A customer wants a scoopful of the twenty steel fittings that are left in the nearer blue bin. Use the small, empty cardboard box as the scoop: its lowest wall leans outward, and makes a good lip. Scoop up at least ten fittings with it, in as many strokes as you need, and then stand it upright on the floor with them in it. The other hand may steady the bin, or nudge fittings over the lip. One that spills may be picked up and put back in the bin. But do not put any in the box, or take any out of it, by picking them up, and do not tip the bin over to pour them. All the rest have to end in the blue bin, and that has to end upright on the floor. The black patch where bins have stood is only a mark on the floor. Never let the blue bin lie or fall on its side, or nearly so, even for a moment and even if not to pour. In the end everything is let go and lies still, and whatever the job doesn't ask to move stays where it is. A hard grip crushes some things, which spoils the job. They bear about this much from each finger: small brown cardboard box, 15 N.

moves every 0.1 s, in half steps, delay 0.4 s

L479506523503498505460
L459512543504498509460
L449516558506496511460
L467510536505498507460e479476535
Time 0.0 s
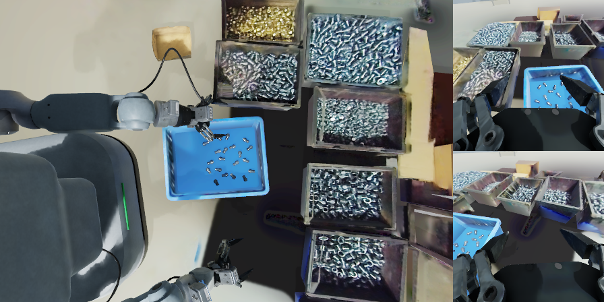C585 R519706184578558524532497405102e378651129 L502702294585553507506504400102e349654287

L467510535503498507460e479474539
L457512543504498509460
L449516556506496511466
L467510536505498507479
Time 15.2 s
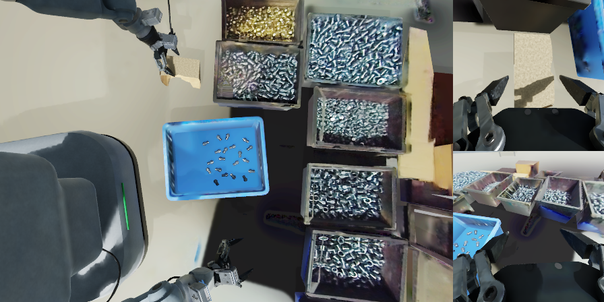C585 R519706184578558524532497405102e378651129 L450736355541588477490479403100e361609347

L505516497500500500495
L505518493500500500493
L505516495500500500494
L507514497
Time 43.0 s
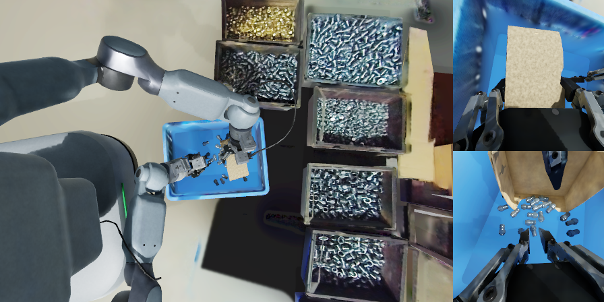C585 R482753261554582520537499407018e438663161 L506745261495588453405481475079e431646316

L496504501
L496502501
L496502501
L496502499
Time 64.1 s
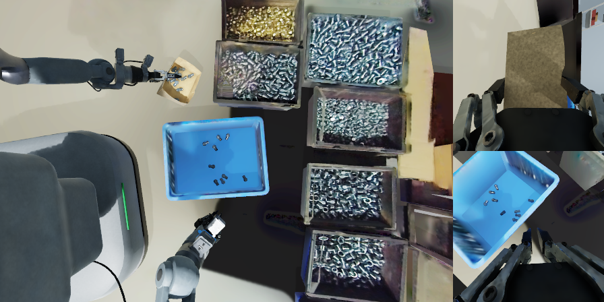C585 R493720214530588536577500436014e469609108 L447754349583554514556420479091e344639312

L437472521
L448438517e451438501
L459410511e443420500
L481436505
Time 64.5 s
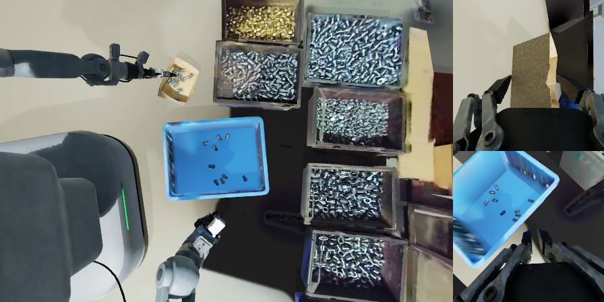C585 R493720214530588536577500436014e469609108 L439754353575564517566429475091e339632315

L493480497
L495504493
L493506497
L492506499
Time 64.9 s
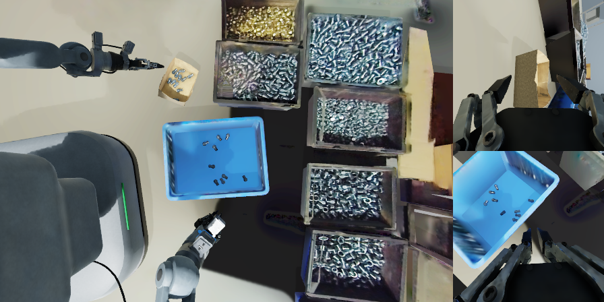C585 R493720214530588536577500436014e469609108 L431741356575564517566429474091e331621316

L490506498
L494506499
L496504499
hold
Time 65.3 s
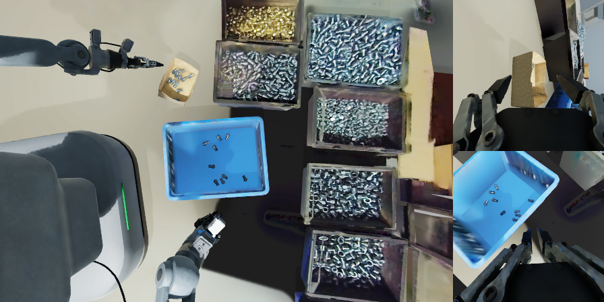C585 R493720214530588536577500436014e469609108 L431739356575563517565429474091e330619316

hold
hold
hold
hold
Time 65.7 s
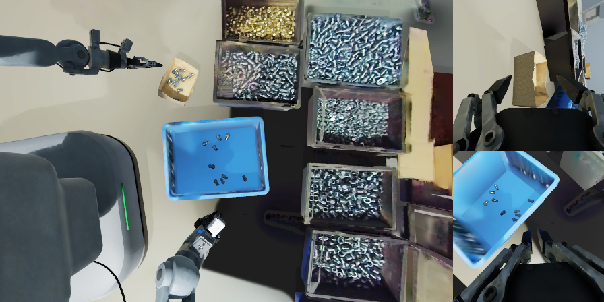C585 R493720214530588536577500436014e469609108 L430740356575564517566430474091e330619316

hold
hold
hold
hold
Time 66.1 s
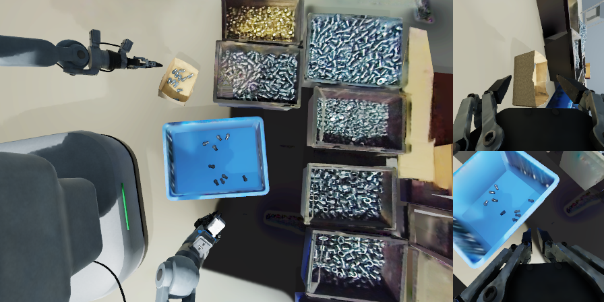C585 R493720214530588536577500436014e469609108 L430740356575564517566430474091e330619316

hold
hold
hold
hold
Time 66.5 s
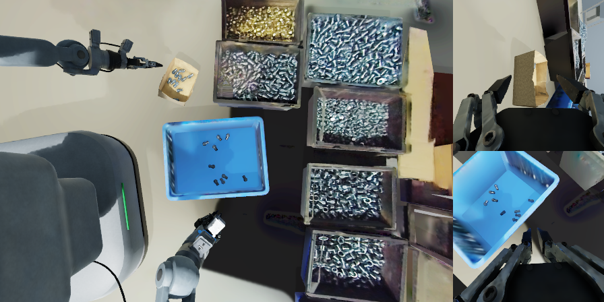C585 R493720214530588536577500436014e469609108 L430740356575564517566430474091e330619316

done
